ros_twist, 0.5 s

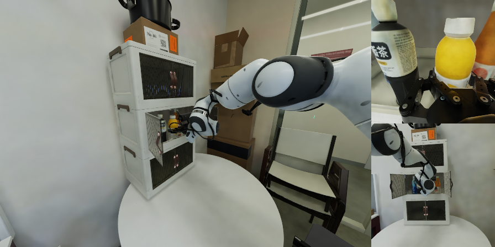R 894 -1 358, 91 36 -21, 37 -93 -1, 66. Camera 164 339 612, 82 -51 -25, -53 -85 -1

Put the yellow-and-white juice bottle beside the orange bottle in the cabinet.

twist: {linear: {x: 0.000, y: 0.000, z: 0.001}, angular: {x: 0.00, y: 0.00, z: 0.00}}
gripper: {position: 0.026}
